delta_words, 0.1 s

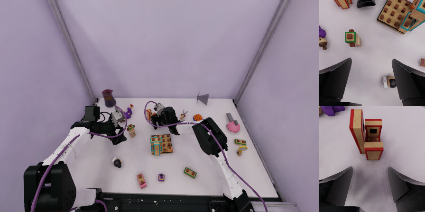R -28 794 641, -61 40 68, 75 0 67, 75. L -207 663 449, 69 58 45, 54 1 -84, 85. Camera 825, 0 71 70, 100 1 0

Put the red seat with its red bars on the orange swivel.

R left 6 up 14 away 6 tipaway 3 ccw 1 tipleft 1 close 1 L right 0 tipaway 0 open 1
